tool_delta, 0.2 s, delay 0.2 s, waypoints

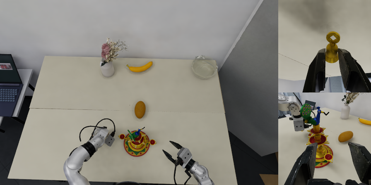R 117 906 185, -73 17 66, 67 0 74, 45. L -255 1055 281, -39 90 19, -47 -2 -88, 16. Camera 1107, -1 89 46, 100 2 0

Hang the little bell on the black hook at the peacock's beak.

R499500500500500500499 L547516469506533490484
